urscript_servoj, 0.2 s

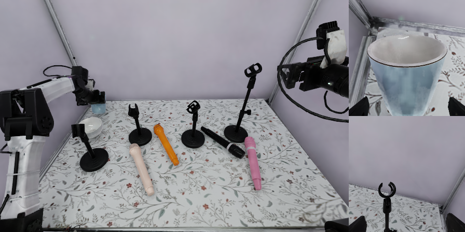R joints 9 59 63 -10 -2 -9, 357 -336 395, 98 18 -11, 20 -97 15, 92. L joints 5 142 126 -39 -3 -3, 616 463 88, 58 9 -81, 16 -99 0, 92. Camera -91 9 579, 77 2 -64, 2 -100 -1
servoj([0.1509, 1.0336, 1.0915, -0.1795, -0.0365, -0.1502]) # right
rq_move(0) # right
servoj([0.0924, 2.4735, 2.2022, -0.6827, -0.0478, -0.0578]) # left
rq_move(1) # left

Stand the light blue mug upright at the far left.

servoj([0.0916, 2.4724, 2.2085, -0.6824, -0.0499, -0.0591]) # left
rq_move(0) # left
